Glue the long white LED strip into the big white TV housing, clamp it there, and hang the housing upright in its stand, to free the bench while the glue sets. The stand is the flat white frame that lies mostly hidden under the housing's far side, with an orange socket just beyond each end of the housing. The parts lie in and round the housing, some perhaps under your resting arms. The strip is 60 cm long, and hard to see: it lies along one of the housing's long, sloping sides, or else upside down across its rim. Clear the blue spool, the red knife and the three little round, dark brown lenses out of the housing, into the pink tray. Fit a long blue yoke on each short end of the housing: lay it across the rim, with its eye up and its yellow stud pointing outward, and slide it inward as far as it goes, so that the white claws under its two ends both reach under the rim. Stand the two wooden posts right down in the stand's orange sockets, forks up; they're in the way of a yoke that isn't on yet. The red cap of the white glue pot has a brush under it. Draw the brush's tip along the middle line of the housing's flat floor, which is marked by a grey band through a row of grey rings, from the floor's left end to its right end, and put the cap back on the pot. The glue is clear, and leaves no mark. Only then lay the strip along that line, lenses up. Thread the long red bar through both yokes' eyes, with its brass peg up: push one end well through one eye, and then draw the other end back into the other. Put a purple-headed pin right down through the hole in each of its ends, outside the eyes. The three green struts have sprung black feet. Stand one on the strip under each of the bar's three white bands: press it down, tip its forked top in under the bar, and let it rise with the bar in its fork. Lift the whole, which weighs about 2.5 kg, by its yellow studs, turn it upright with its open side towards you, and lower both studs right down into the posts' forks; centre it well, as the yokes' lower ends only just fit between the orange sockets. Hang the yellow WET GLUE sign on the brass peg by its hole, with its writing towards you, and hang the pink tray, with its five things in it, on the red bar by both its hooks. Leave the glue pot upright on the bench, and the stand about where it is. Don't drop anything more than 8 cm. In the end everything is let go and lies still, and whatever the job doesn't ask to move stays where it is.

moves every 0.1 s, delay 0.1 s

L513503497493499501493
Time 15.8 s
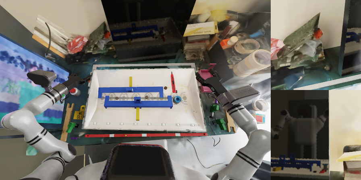C570 R581632321477526594597501524066e570624201 L421634324524558578596499471066e420621228

L526506493487498502493
L543506491480498504495
L550509488474497504500
L557506487475498505500e509470562
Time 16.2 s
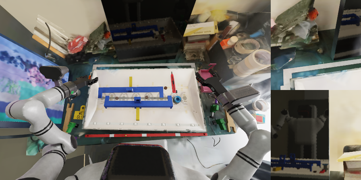C570 R581632321477526594597501524066e570624201 L433639320519576562597494477060e422618238

L557507484475496505500e519468556
L554507477483496506500
L555505472490495505500
L556508466494495503500
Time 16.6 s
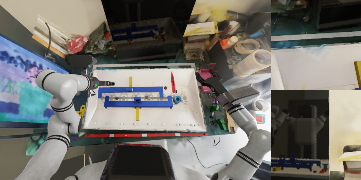C570 R581632321477526594597501524066e570624201 L459643310509593536599495489060e430608258

L551507466497496503500
L540506471498497503500
L534505477499497503500
L526504483499498502500
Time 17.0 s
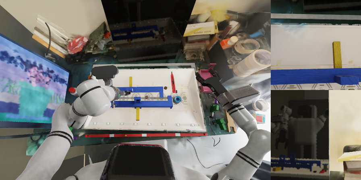C570 R581632321477526594597501524066e570624201 L476646297503594533600498497060e436604263

L521502486499500502500e514490509
L511501493e506492506
L504499499
L499500501
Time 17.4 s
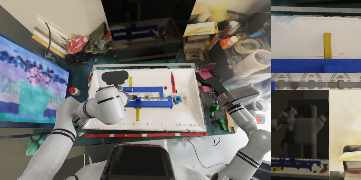C570 R581632321477526594597501524066e570624201 L481647294501595532600500497060e440601265

hold
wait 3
L501506512
L501513523
L499519530
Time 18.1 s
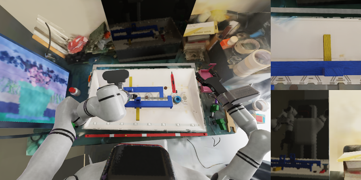C570 R581632321477526594597501524066e570624201 L482649297501595532600499497060e439601265

L498521531e485491505
L498522525e487493504
L498521519
L500521511
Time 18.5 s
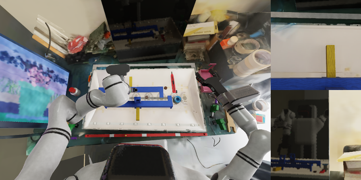C570 R581632321477526594597501524066e570624201 L482657308501595532600500497060e435599266

L500519507
L501511502500500500460
L501504500500500500460
L501500499500500500460
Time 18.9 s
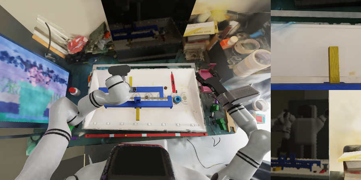C570 R581632321477526594597501524066e570624201 L481663310501595532600500498038e434601265

L501500499499500500463
L502500500499500499463
L501500500500500500463
L501501499
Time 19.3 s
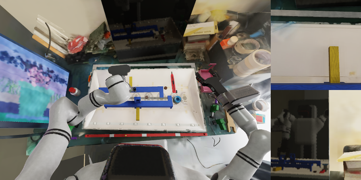C570 R581632321477526594597501524066e570624201 L481663310501595532600500498038e434601265

hold
hold
hold
L500487500
L499473500499499499490
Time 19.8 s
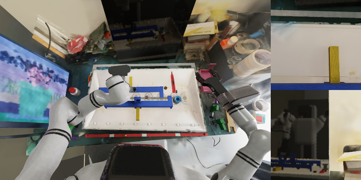C570 R581632321477526594597501524066e570624201 L481663310501595532600500498038e434600265

L489462507500492499490
L478460511500486499490
L469460513499480499490
L464461514499477499490
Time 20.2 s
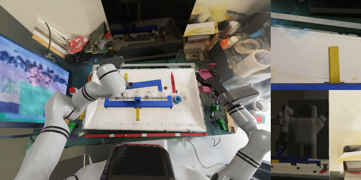C570 R581632321477526594597501524066e570624201 L474647312497596529599497517038e434593270

L461472513499476499490
L461483512499476499490e483479507
L460493510498476499490e481482504
L460495511498476499490
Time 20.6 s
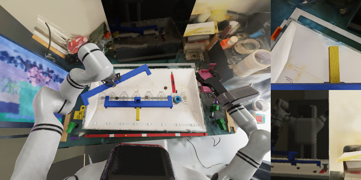C570 R581632321477526594597501524066e570624201 L459640317489596524587497550038e429587272

L460498505498475498490
L459498500499475498490
L456499493498475499490e475493495
L455499488498476499490e471492493
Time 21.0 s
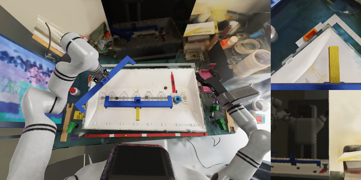C570 R581632321477526594597501524066e570624201 L443640317484597517563497578038e422584271

L454498485498476498490
L454498483498475498490
L454499483498476499490
L455499483498476499490e471491487
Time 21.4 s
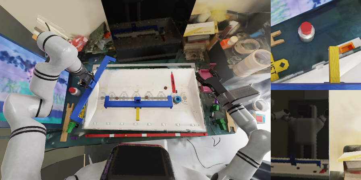C570 R581632321477526594597501524066e570624201 L425639311483598508533498594038e412582267

L460501485498478499490e472488487
L464501488499482499490
L475510492499487499490
L483518494499491499490
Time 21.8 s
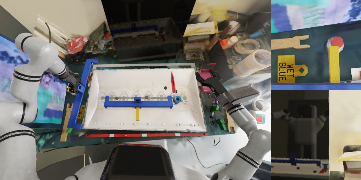C570 R581632321477526594597501524066e570624201 L412641306483598502509500600038e404581263

L493522497500496499490e491504491
L498523498e493503493
L500511500
L499502501
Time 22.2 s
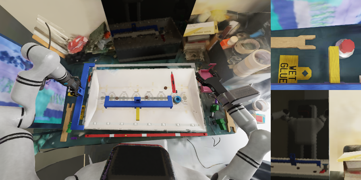C570 R581632321477526594597501524066e570624201 L409649304483599501504500600038e401583260

L500499501
hold
L499511500
L498522499499500498490
L499527498
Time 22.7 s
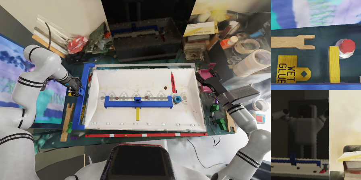C570 R581632321477526594597501524066e570624201 L409653304485599500504500600038e401585259

L499524499
L501520500
L500517500
L500509500
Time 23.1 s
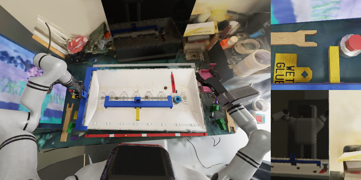C570 R581632321477526594597501524066e570624201 L409662304485599500503501600038e401588257

L500503500
hold
hold
L507500500
L513500500
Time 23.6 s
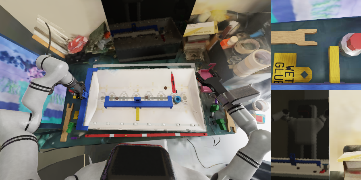C570 R581632321477526594597501524066e570624201 L409663304485599500503501600038e402589257

L517500500
L516500500
L515500500
L517500500
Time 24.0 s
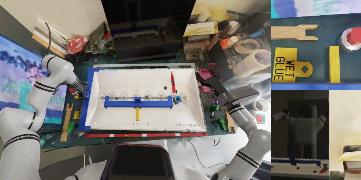C570 R581632321477526594597501524066e570624201 L412663304483599500503501600038e404590258

L520500500
L521500500
L516500500
L512501501
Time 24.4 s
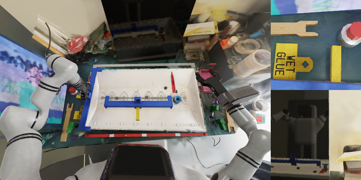C570 R581632321477526594597501524066e570624201 L415663304483598499503501600039e405591259

L512501501501501497490
L512500501501501497490
L512500501500501497490
L512501501500501497490
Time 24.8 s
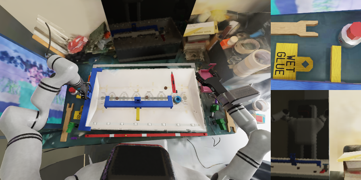C570 R581632321477526594597501524066e570624201 L415663304482598500502501600039e405591259

L512501501500501497490
L512501501500501497490
L512501501500501497490
L507500501500501497490
L502501500500501497490
L498500500500501497490
L495500500
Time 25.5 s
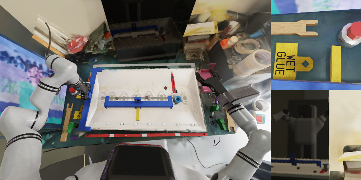C570 R581632321477526594597501524066e570624201 L415663304484599500503501600039e405591259

L500500500
L506500500
L511500499
L514500499
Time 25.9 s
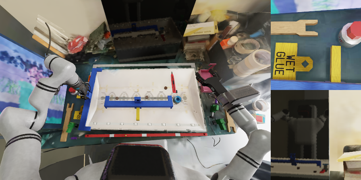C570 R581632321477526594597501524066e570624201 L415663304484599500503501600039e405591258

L511500500
L507500500
L504500499
L504500499
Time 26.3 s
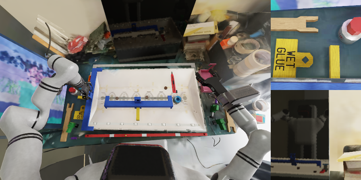C570 R581632321477526594597501524066e570624202 L418663304484599500502501600038e406591259

L504500500
L504500500
L504500499
L504500499
L504500500
R486502500494500500492 L502500500500500499519
R471504500487500499492 L500500500500500500519
R452504503480500496495 L500500500500500500517
R445506506474500495500e526494551
R441502506473500493500e527486577 L502485500
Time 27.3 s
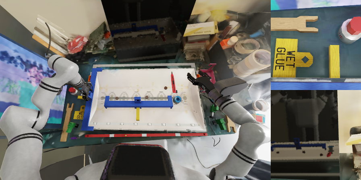C570 R562636321477552582597511520059e571623214 L418663304484599500502501600055e406590260

R447501504474501491500 L505470500
R442499491479503492500 L505467502
R440500479481504492500 L504472501
R439501469480503494500e460469560 L502484500e495483504
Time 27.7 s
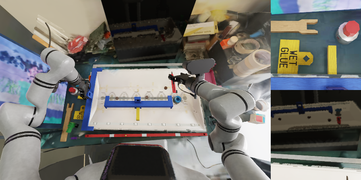C570 R543638319486577562599508512059e571616241 L419653304484599500502501600055e406587262

R441501465480503495500e457465550 L501494501e494486502
R445501463479501494500 L499498501
R443503461478501496500
R448501463479501496500
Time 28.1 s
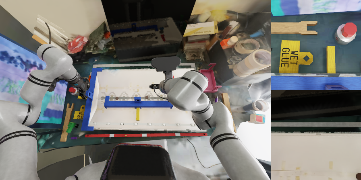C570 R520640304494593536600505503059e555602260 L420651304484599500502501600055e405583262

R449502463479502496500
R454502466481501497500 Le496491500
R459502470484501498500e470473505 Le495490500
R470502478489501499500e483476505 L500498502
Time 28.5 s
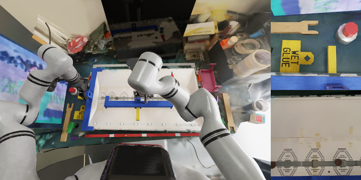C570 R499642288500600505600500498059e539589267 L420651303484599499502501600055e404581262

R479500486492501499500
R490500494496501500500
R495499498
hold
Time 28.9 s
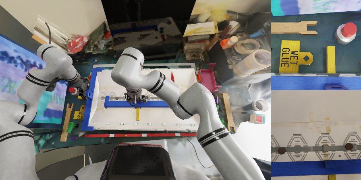C570 R494642285500600498600500497059e535584268 L420651304484599500503501600055e403580263

hold
hold
R500510507
R500521515
R502529520501500499500
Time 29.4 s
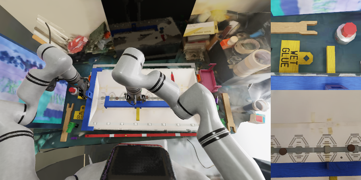C570 R493646288500600498600500498059e535584268 L420650304484599500502501600055e403580263

R502531521e507500502
R501530514e508501502
R501526509
R501523503
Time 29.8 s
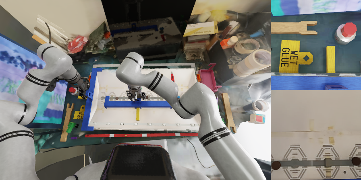C570 R494657294500600499600500498059e537586268 L420650304484599500502501600055e403580263

R501521500
R500512500501500500460
R501504500501500500460
R500501500500500500460e504495504
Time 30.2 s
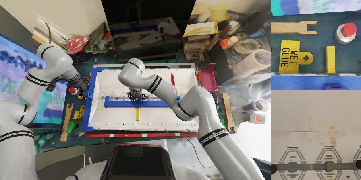C570 R494662294500600500600500498038e537588267 L420650304484599500502501600055e403580263

R500501500500500500463e503494504
R501500500500501500463
R501500500500501500463
hold
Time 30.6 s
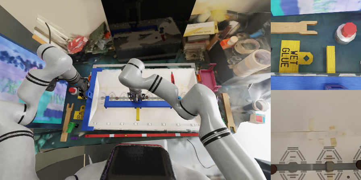C570 R494662294500600500600500498038e538586268 L420650304484599500502501600055e403580263

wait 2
R500486500
R500471500
R500461502
R502460502501498500490
